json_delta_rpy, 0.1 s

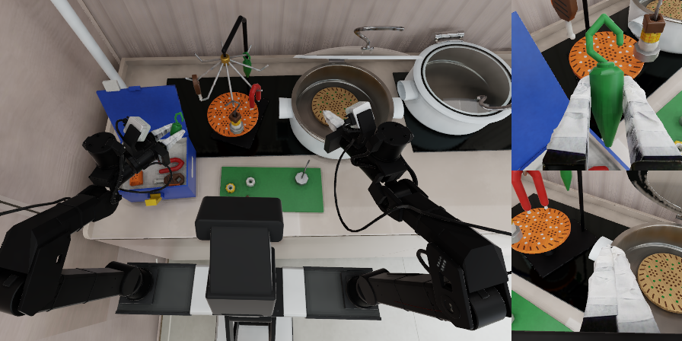R 379 -184 290, 85 49 -20, 50 -87 1, 0. L 353 191 248, 77 -60 -22, -62 -78 -5, 25. Camera 9 -31 844, 37 2 -93, 3 -100 -1

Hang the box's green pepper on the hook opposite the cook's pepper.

{"left": {"position": {"x": 0.3, "y": -3.8, "z": 4.3}, "rotation": {"roll": -1.8, "pitch": -1.6, "yaw": 1.5}, "grip": 0.12}}
